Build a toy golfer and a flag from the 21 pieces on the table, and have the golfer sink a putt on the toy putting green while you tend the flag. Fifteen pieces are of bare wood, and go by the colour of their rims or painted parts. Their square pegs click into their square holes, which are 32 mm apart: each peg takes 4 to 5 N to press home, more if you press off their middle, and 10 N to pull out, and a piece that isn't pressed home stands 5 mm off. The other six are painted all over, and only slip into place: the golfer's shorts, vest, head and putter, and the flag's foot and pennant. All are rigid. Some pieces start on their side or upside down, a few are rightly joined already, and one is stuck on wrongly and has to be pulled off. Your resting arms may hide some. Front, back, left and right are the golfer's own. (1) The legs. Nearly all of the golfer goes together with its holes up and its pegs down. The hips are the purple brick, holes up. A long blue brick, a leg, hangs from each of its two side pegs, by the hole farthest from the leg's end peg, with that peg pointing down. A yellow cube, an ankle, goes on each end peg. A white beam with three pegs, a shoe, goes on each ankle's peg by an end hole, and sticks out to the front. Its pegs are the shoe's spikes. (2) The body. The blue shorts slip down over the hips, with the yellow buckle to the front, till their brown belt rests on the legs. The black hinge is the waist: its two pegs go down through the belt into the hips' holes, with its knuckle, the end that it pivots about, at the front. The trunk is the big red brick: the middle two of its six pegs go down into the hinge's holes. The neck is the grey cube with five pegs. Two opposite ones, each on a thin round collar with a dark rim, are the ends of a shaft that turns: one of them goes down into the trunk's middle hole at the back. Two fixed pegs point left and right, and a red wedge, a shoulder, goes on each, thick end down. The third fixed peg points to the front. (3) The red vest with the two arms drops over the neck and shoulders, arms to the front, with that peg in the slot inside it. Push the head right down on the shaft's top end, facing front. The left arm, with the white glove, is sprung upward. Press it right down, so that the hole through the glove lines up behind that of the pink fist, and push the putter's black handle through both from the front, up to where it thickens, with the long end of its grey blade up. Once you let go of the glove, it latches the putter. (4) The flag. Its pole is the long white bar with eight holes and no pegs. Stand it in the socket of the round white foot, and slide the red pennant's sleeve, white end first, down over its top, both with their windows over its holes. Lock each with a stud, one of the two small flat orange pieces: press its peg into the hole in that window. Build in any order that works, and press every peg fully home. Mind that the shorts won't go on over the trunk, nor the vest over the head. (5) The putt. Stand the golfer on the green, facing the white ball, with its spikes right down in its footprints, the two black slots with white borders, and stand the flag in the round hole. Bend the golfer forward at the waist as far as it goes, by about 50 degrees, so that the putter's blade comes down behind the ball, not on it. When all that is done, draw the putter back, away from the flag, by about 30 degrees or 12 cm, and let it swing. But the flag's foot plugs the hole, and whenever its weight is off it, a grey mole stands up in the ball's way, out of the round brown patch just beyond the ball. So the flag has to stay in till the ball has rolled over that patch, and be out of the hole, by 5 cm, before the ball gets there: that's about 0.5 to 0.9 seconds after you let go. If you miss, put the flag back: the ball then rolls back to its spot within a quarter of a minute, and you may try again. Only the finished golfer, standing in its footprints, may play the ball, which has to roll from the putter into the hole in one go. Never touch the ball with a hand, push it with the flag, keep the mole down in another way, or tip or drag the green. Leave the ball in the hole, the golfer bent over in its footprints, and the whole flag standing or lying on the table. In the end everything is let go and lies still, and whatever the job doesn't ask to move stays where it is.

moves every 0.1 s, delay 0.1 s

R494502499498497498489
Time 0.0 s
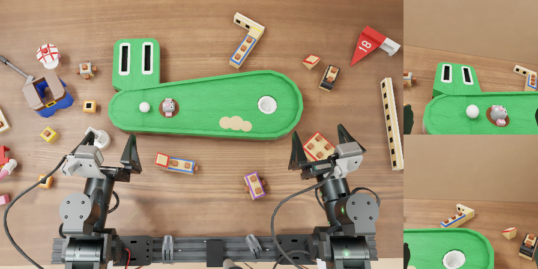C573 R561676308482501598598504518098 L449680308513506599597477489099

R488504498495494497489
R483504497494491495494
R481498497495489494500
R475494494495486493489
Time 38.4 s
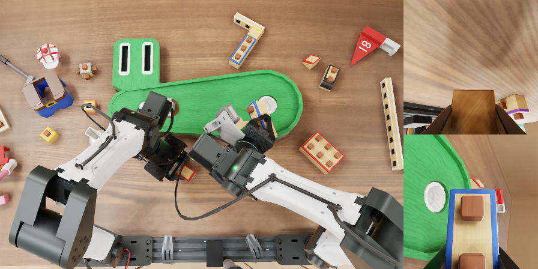C573 R536689318544543579544413523031 L490713290549583475558490581031

L493514490498500504490
L493514489498500504490
L494512491498500504490
L493511491497500504490
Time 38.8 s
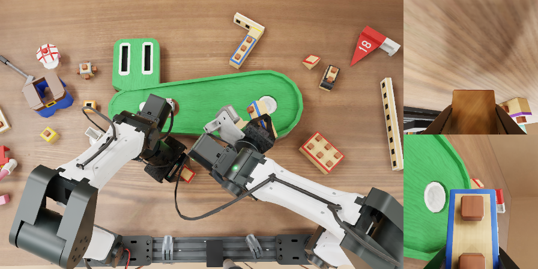C573 R536689318544543579544413523031 L489715290549583475558490581031

L494509492498500504490
L494508492498500504490
L494508492498500504490
L494508493498500503490
L494508493498500503490
L494508492498500503490
L494507492498500503490
L494507492498500503490
L495507492498500503490
L495507492498500503490
L495507492498500503490
L495507492498500503490
L495507492498500503490
L495507492498500503490
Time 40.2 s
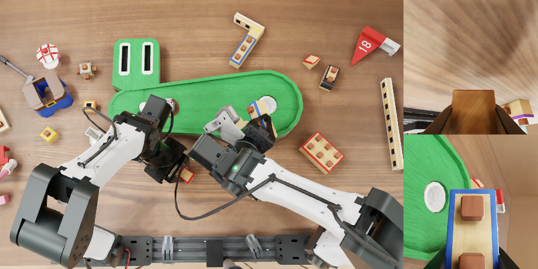C573 R536689318544543579544413523031 L489716289549583474558491581031

L495506494499500503490
L496504497
L498502499
L499502499
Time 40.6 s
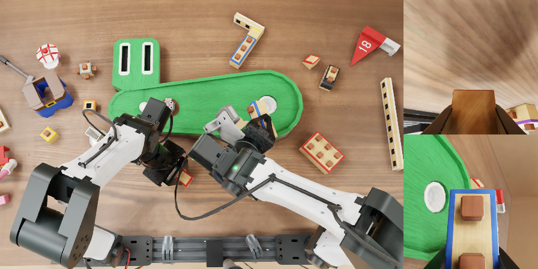C573 R536689318544543579544413523031 L488717288547584473559493581031

L499501499
hold
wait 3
L497503498499499502490
L496504497
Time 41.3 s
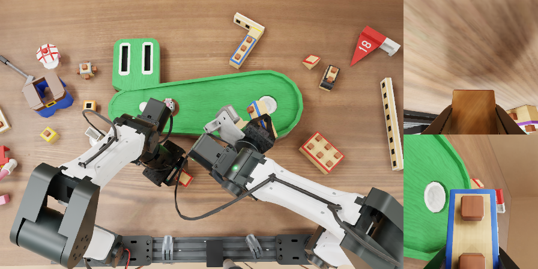C573 R536689318544543579544413523031 L488718287547584473559493581031

L496504498
L496504498499499502490
L495505499
L496504499500499502490
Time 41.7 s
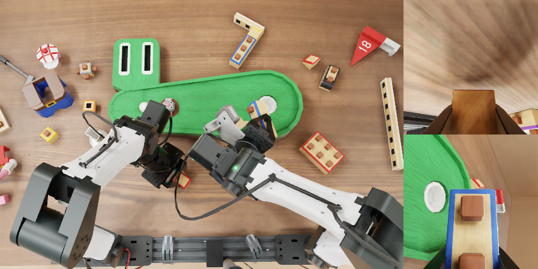C573 R536689318544543579544413523031 L487719286545585472559495581031

L496505498499499503490
L495506498499499503490
L495505498
L497507499
